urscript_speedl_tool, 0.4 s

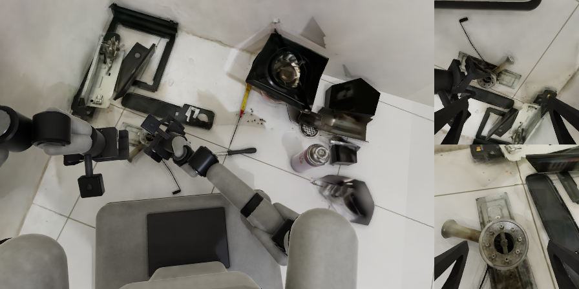R -131 845 244, -66 64 39, 51 -1 86, 88. L -212 661 142, 3 100 -1, -99 3 -12, 89. Camera 937, 8 97 25, 100 -8 0

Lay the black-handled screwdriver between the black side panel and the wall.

speedl(in_tool([-0.040, 0.051, -0.131, 0.20, -0.06, -0.20]), a=5) # right
rq_move(1) # right
speedl(in_tool([0.000, 0.000, 0.000, 0.00, 0.00, 0.00]), a=5) # left
rq_move(2) # left
